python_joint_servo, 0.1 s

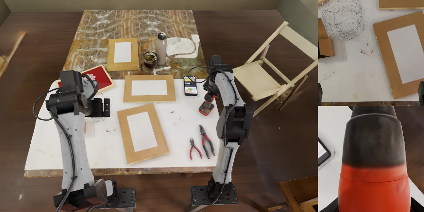R joints -2 121 115 -66 15 36, 478 -289 161, 28 -27 -92, -65 -76 2, 45. L joints 12 76 99 -84 7 11, 273 269 324, 49 -1 -87, 0 -100 1, 98. Camera -128 40 929, 56 -3 -83, -3 -100 2
right.servo_j([-0.031, 2.118, 2.005, -1.149, 0.264, 0.632])
right.gripper.move(0.045)
left.servo_j([0.214, 1.325, 1.722, -1.464, 0.116, 0.184])
left.gripper.move(0.098)

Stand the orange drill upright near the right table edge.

right.servo_j([-0.031, 2.149, 1.973, -1.145, 0.234, 0.623])
right.gripper.move(0.000)
